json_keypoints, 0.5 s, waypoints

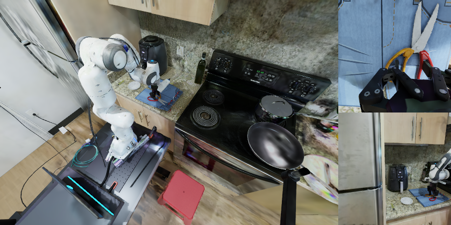R 429 -14 29, 0 0 -100, -100 9 0, 58. Camera -260 -488 881, 54 27 -80, 44 -90 -1
{"arm": {"points": [428.6, -13.7, 148.9, 467.5, -17.8, 28.9, 389.9, -10.7, 28.8]}}

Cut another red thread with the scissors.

{"arm": {"points": [429.2, -38.1, 149.1, 468.0, -40.4, 29.0, 389.9, -35.2, 29.2]}}
